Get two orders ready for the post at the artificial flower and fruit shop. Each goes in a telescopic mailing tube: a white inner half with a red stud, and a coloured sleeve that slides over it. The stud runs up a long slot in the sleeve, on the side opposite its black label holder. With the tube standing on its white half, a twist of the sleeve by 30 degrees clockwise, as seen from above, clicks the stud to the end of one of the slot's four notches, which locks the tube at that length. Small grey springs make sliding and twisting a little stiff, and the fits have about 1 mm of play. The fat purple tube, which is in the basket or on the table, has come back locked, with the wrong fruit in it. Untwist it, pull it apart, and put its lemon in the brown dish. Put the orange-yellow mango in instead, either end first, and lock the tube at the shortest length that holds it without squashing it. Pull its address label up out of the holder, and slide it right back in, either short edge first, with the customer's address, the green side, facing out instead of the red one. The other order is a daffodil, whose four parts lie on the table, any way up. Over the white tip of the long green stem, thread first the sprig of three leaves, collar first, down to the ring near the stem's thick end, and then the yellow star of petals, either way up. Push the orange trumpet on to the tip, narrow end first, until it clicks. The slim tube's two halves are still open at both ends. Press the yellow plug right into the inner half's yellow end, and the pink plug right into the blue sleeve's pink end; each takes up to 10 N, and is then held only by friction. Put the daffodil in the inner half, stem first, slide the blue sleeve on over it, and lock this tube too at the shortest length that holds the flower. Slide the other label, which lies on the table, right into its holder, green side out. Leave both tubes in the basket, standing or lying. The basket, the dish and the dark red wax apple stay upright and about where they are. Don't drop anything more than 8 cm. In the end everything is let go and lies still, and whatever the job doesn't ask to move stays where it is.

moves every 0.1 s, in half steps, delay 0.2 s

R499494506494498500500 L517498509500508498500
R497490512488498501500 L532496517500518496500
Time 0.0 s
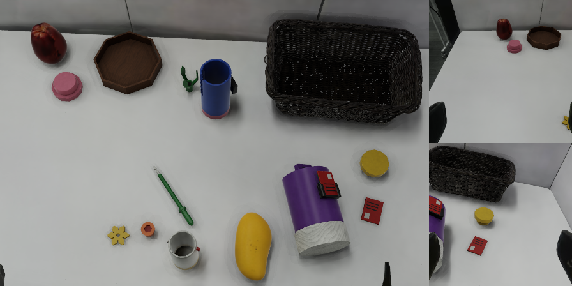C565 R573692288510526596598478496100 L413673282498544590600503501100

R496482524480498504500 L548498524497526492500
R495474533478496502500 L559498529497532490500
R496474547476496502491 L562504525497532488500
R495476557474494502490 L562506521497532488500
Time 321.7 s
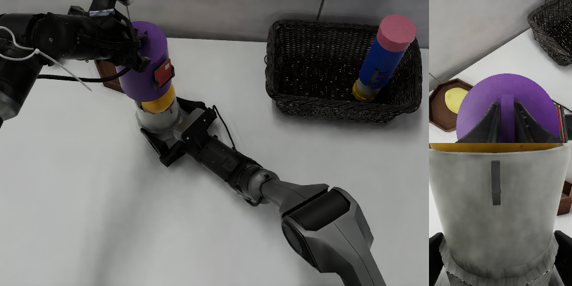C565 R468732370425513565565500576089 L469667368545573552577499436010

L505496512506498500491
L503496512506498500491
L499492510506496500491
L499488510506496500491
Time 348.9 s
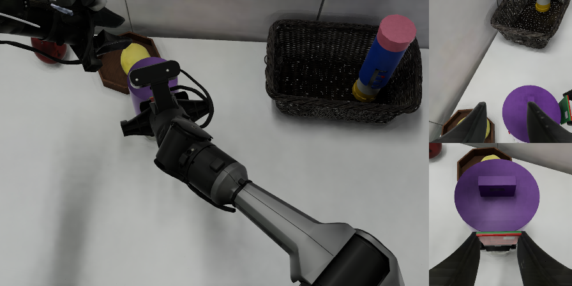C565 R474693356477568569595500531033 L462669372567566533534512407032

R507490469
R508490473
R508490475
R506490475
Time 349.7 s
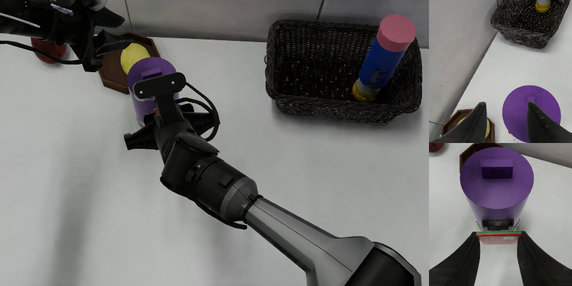C565 R476691349478569569595500531033 L462669372567566533534512407032

R499492492
R499492492
R499492492
R499494492
R501498494
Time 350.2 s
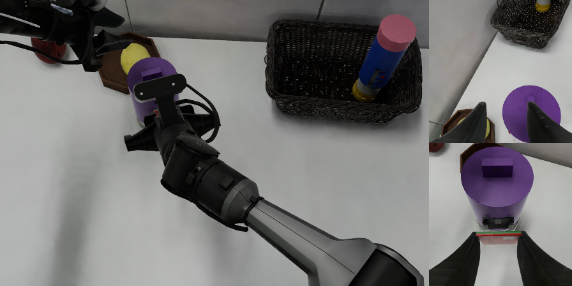C565 R476690348478569569595500531033 L462669372567566533534512407032

R504500498
hold
hold
hold
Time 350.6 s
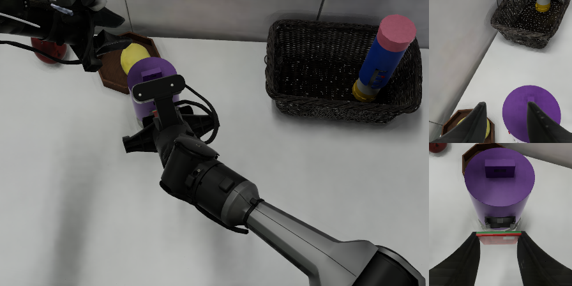C565 R476690348478569569595500531033 L462669372567566533534512407032

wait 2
R504490500504492500490
R506480500508484499490
R510462497518474499490
R510450497524466498490
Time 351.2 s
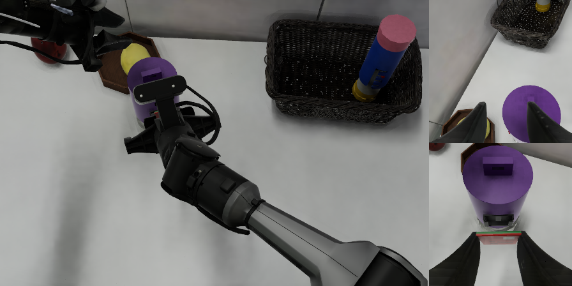C565 R477689347477569569594498533033 L462669372567566533534512407032

R514444495530462498490 L515492485494498495500
R513442491532458495490 L530484471489494489500
R513446487532460495490 L542474454480488482500
R513448483532464495490 L558468443474486474500
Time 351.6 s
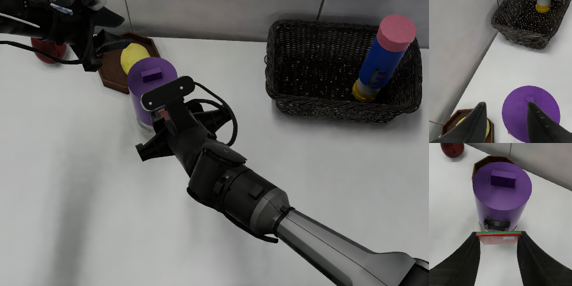C565 R480681345464560571586492550033 L462668371567566533536509407032

R507460485524472498490 L554472451478488476500
R509462483526472498490 L554472449476486476500
R510460477528472496490 L554472443474484474500
R508466479524476498490 L546478452476486478500
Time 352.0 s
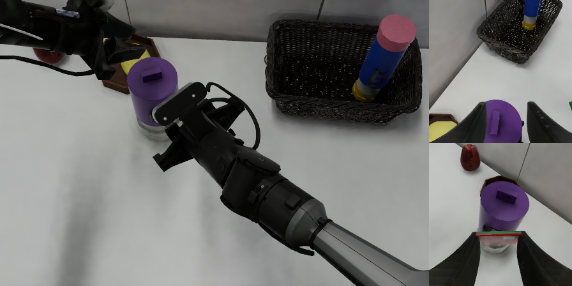C565 R482675342453551572576482562033 L469663362572562530543493410032

R510464475526474498490 L546476448474486478507
R511462469528472498490 L545474442472486476507
R510470475524476498490 L538480451476488480500
R509466469528476498490 L538478447474488478500
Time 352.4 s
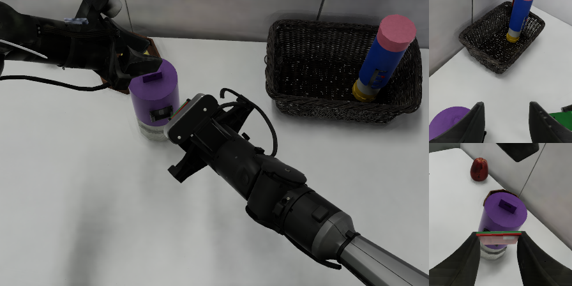C565 R485669337444543571566472569033 L476658353577558527548476416038

R513464461530474498490 L539478439468486477500
R509472469526478498490 L532484451474488480500
R511470461528476500490 L532482445472488480505
R514468453532474499490 L531482437468486479505
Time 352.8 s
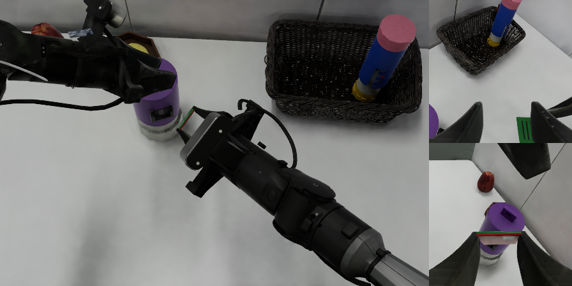C565 R488665332436535569557461573033 L481654343581554524551458425038

R511474463526480500490 L524488450474490482500
R510472457528478500490 L524486446470490482500
R516472447532476499490 L525486436466488481500
R520472432538472501490 L526486422458486477506
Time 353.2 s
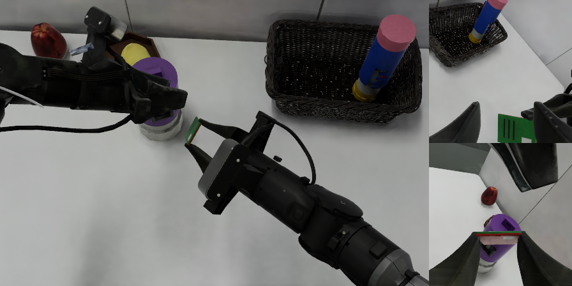C565 R490661325429526565548450572033 L484652335584550522551444434042

R520470424542472501490 L523484418456486476506
R521472420544472502490 L519488418454486478505
R521474418544474502490 L515490418454486478500
R513480443532482501490 L512496447469490485500
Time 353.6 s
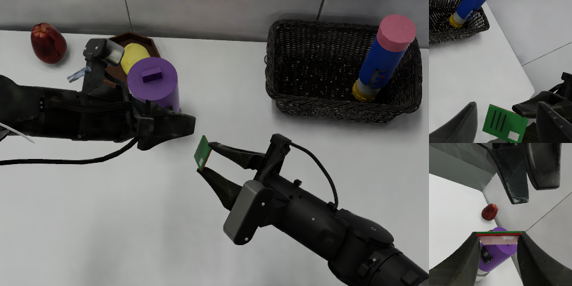C565 R495657313420514558537435566033 L487649321588545517548425454048

R513482443530482504490 L510498449469490487500
R517486434532482503490 L509498443467490487500
R513488445526484504490 L508500453471492488500
R515488439530484504490 L506500449469492487500
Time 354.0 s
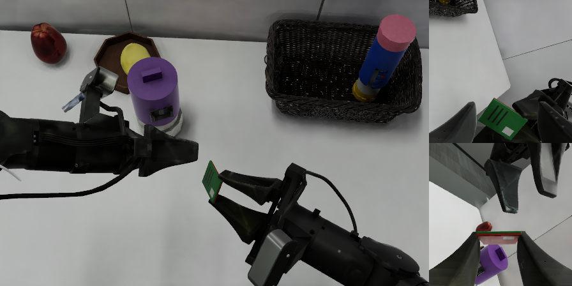C565 R498655302414504551530423557033 L488648310590541515544415472049

R518490432533482505490 L505502443467492487500
R515492443529486506490 L504504453471494488500
R515492437531486506490 L504504448467492487500
R517492434531486506490 L504506446463492487500
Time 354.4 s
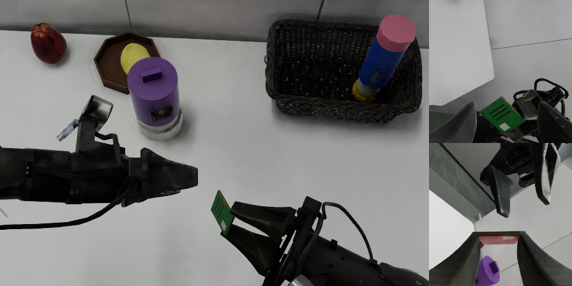C565 R501654291410495543526415545033 L488648301592538512539409489049

R516494447525488506490 L504506453469494491500
R511494459519490506490 L505508457469494491500
R508494471514492505490 L503510460471494490500
R506494475510494505490 L503510460471494490500
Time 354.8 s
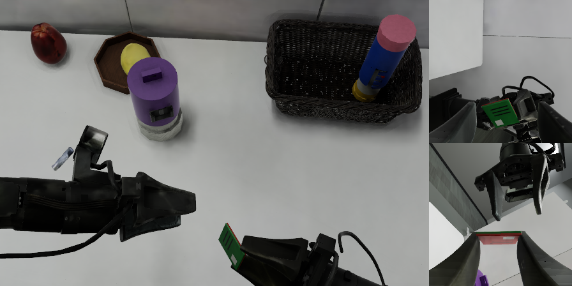C565 R504654282407488536525410535033 L488648293593535509535406507049

R505496484508496503490 L504506472479496494500
R501496492 L504506480483498493500
R500496496 L504508482484498495500
R500496498 L506508481484498495500
